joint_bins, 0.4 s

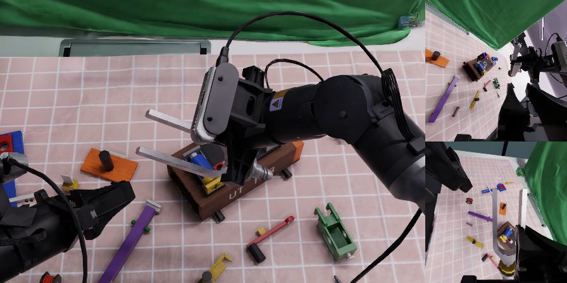R joints 30 101 -96 32 54 -64, 353 36 263, 25 67 -70, 97 -18 18, 8. L joints -4 52 -40 -70 44 23, 257 135 283, 63 -69 -35, -21 -59 78, 27. Camera -1 14 861, 49 1 -87, 3 -100 0

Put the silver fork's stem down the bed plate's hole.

134 136 118 139 131 108 0 128 128 128 128 128 128 68
